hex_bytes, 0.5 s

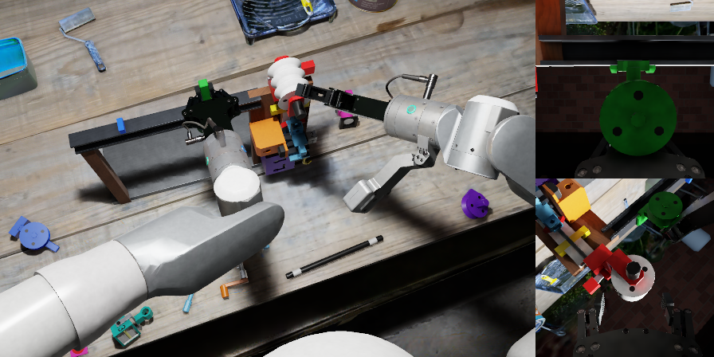R 78 642 403, -67 51 53, -68 -70 -19, 67. L -102 696 444, -27 37 89, -96 1 -29, 14. Camera 1067, 0 92 39, 100 0 0

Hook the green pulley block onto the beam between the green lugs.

8008008008008008000967FC7FF8038058057F98B2
